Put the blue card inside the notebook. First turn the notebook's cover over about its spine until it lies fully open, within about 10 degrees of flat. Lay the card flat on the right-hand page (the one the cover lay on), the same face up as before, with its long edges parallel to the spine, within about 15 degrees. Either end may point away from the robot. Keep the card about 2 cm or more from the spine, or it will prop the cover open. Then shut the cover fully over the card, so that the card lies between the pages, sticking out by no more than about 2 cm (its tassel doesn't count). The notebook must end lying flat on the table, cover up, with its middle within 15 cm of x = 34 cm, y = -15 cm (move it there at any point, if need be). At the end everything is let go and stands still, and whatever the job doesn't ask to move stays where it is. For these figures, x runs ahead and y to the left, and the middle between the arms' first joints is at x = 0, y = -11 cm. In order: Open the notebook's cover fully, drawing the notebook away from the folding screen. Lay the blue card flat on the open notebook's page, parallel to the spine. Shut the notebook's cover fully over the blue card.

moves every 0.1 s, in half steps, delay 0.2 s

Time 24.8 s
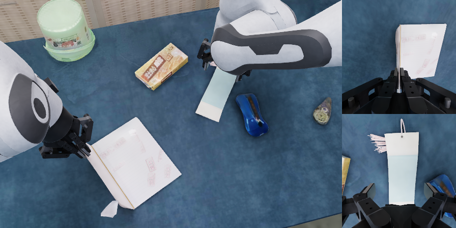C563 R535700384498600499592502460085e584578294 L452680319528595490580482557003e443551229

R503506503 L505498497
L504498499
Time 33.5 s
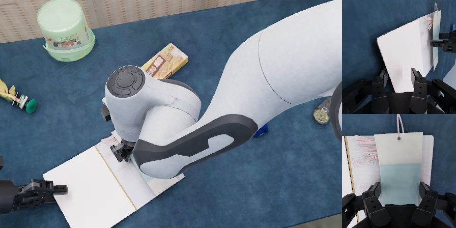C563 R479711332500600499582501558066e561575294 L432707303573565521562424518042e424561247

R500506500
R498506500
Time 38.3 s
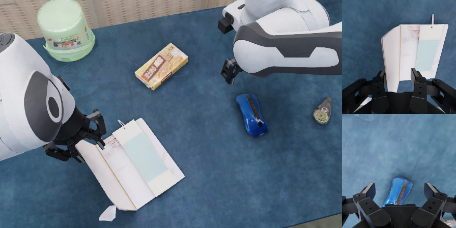C563 R550688379500600500582500557085e590568282 L457681321522596485580490559042e444552232

R558492539 L530502522484490523500
R557494538 L532502522486490523500
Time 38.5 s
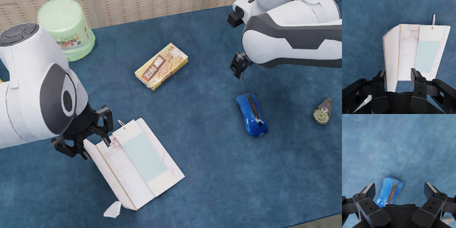C563 R556687383500600500582500557085e592570283 L460681322516597481579500562042e445553235

R549494535 L528504519487492519500
R547494534 L534510523484490523500
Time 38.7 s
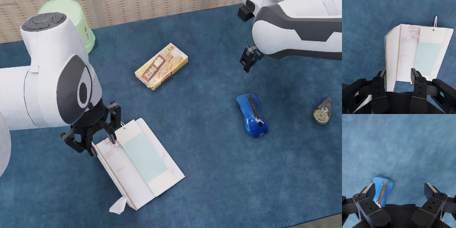C563 R562687387500600500582500557085e593572284 L463681324508597476576510564042e446555239

R549492535 L535514525481486526500
R532494522 L544518531478486530500
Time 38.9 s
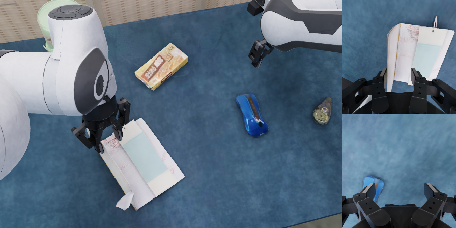C563 R567686390500600500582500557085e595573285 L465682326502596471572518567042e447557245

R508498508 L544520531478486530500
R491500496 L536524529478486530500
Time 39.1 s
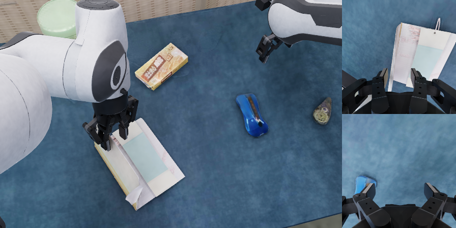C563 R572686393500600500582500557085e596575286 L470685329493593464566531568042e449562252

R497498497 L536526529480488530500
R504496499 L537532525478488530500
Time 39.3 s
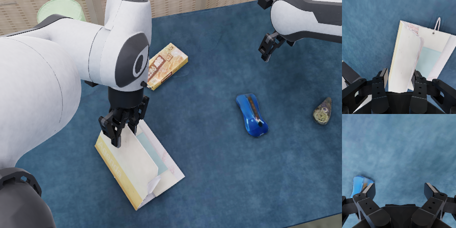C563 R570686393500600499582501558085e596575286 L474687331485589456558544569042e453568260

R502496499 L535532525478486530500
L533540526479486528500
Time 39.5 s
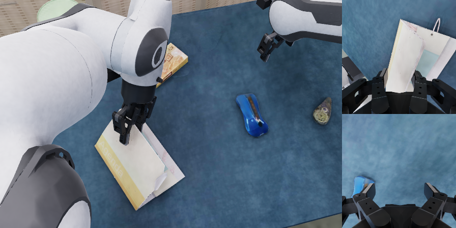C563 R571686393500600499582501558085e596575286 L477691333478583449549555567042e457577268

L531542526482488524500
L531544524488494516500
